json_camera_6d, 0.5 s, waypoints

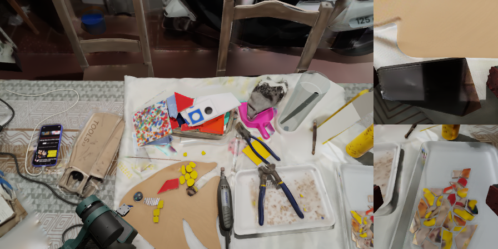R 540 276 664, 3 -38 92, 100 2 -2, 86. L -206 313 788, 2 49 87, 81 50 -30, 86. Camera 848, -2 -50 -87
{"right": {"position": [0.540, 0.276, 0.664], "rotation": [0.005, -0.923, -0.384, 1.000, 0.015, -0.025], "gripper": 0.086}, "left": {"position": [-0.206, 0.313, 0.788], "rotation": [0.582, -0.713, 0.391, 0.813, 0.500, -0.299], "gripper": 0.086}}

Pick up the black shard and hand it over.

{"right": {"position": [0.528, 0.274, 0.665], "rotation": [0.065, -0.938, -0.340, 0.997, 0.049, 0.055], "gripper": 0.058}, "left": {"position": [-0.206, 0.313, 0.788], "rotation": [0.583, -0.713, 0.391, 0.813, 0.500, -0.299], "gripper": 0.044}}
